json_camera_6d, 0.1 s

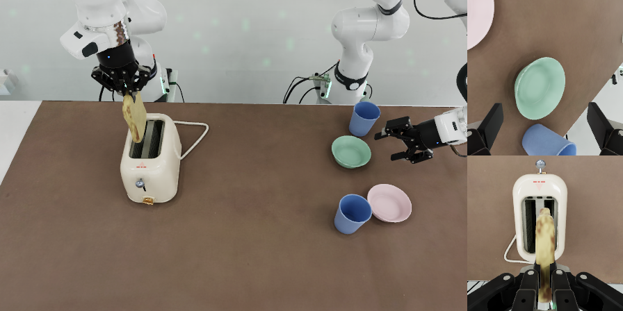R -250 -140 821, 0 60 80, -100 0 0, 11. L 422 -22 963, -63 25 73, -67 -64 -36, 88. Camera 884, 1 -59 -81
{"right": {"position": [-0.250, -0.140, 0.821], "rotation": [0.003, 0.798, -0.602, -1.000, 0.003, -0.001], "gripper": 0.011}, "left": {"position": [0.422, -0.022, 0.963], "rotation": [-0.382, 0.723, -0.575, -0.673, -0.644, -0.363], "gripper": 0.088}}

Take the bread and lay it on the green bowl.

{"right": {"position": [-0.209, -0.156, 0.808], "rotation": [-0.010, 0.798, -0.603, -0.989, 0.080, 0.123], "gripper": 0.000}, "left": {"position": [0.414, -0.032, 0.948], "rotation": [-0.371, 0.733, -0.571, -0.615, -0.654, -0.441], "gripper": 0.088}}
